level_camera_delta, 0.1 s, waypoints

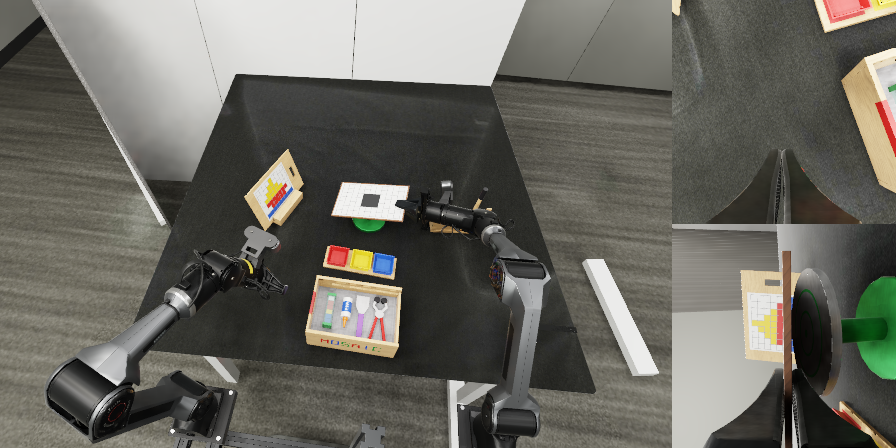R 204 867 672, -88 21 43, 20 98 -6, 4. L -150 809 413, 22 88 41, 89 0 -46, 0. Camera 999, 2 82 57, 100 -2 0

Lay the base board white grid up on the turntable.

R501490508500501507496 L500499501500499500500
